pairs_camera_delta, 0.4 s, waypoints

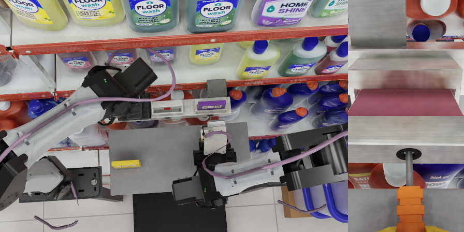R 99 58 1093, 0 -57 82, 99 -9 -6, 16. L -126 -16 1049, -1 9 100, 100 -6 2, 85. Camera 1116, 0 -22 -98

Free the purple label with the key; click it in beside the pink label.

R: position x=+0 y=-7 z=+1 rotation rx=+1.0 ry=-0.7 rz=+1.3 grip=-16 | L: position x=+27 y=-11 z=-40 rotation rx=-0.1 ry=-0.2 rz=+0.0 grip=+1
